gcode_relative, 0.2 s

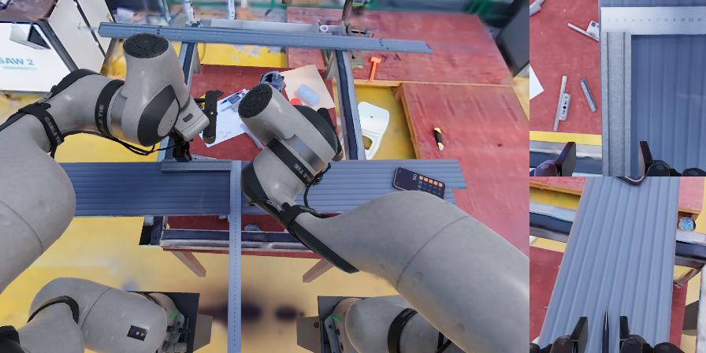R 362 -146 335, 11 -49 -87, -98 -22 0, 30. L 411 200 337, 7 0 -100, -100 -5 -7, 56. Camera -4 17 1014, 45 -3 -89, 2 -100 5

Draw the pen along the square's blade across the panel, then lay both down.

M2
